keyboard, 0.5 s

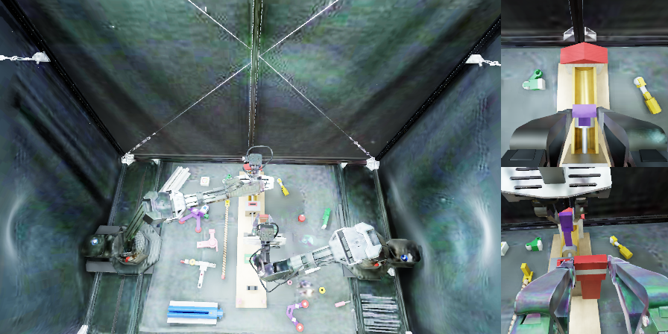R 72 1029 297, 1 26 97, 100 1 -2, 31. L 34 1076 468, 1 87 50, 100 0 -1, 26. Camera 1216, 2 89 45, 100 -2 0

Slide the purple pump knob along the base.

R> x31 L> w30 x26
